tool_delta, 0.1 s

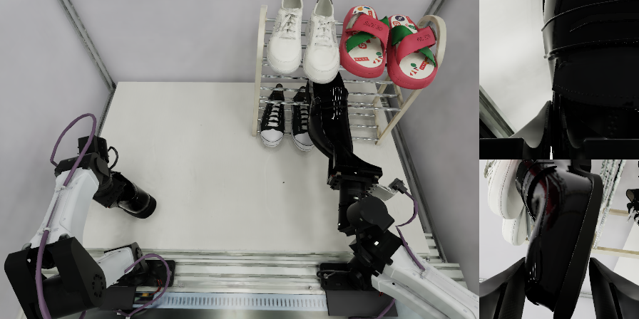R 244 591 373, 18 -10 98, 9 99 9, 49. L -371 762 309, -35 93 13, 45 5 89, 4. Camera 861, 0 86 51, 100 1 0

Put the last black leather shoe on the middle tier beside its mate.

R500496508503505502458 L510514474484506526496
